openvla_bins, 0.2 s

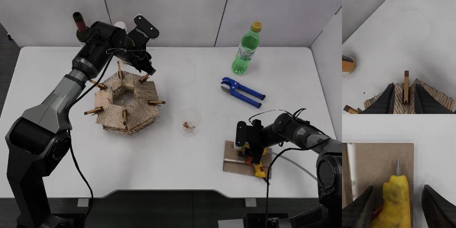R 243 109 871, -30 34 89, 18 -90 40, 49. L -79 -160 779, 26 4 96, 68 70 -22, 21. Camera 859, 0 -42 -91

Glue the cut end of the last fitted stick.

128 128 128 128 128 128 128 129 128 129 129 128 128 54
